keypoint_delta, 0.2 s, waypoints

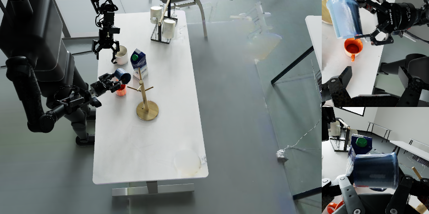R -222 1260 832, 78 10 61, 61 -31 -73, 73. L -306 1230 924, -10 77 -62, -88 -37 -31, 88. Camera 1443, 0 89 46, 100 0 0

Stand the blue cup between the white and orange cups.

R478507497511509476462508553 L510494487486500506494507504
